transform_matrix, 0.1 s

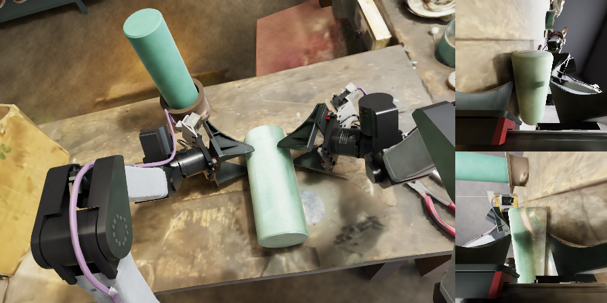R 364 -41 65, 50 82 -28, -2 -31 -95, 87. L 368 66 66, 34 -89 -30, 2 -31 95, 87. Camera 2 -5 701, 52 14 -84, -9 -97 -22
right matrix: 0.867 -0.022 0.499 0.364 -0.479 -0.315 0.819 -0.041 0.139 -0.949 -0.283 0.065; gripper: 0.087
left matrix: 0.940 0.018 0.341 0.368 0.329 -0.308 -0.893 0.066 0.089 0.951 -0.295 0.066; gripper: 0.087

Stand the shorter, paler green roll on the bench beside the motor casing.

right matrix: 0.884 -0.001 0.467 0.360 -0.446 -0.300 0.843 -0.021 0.140 -0.954 -0.266 0.065
left matrix: 0.950 0.019 0.312 0.361 0.303 -0.300 -0.904 0.045 0.076 0.954 -0.291 0.063
